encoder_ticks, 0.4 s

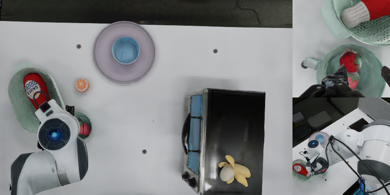R joints 30 15 1 -137 21 157 -72, 444 293 115, 3 20 -98, 100 -9 2, 51. Camera 497 33 1061, 5 -3 -100, 1 -100 3
2392,2217,2060,492,2288,3830,1223,51

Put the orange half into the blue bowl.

2384,2376,2004,772,2123,3659,1216,76
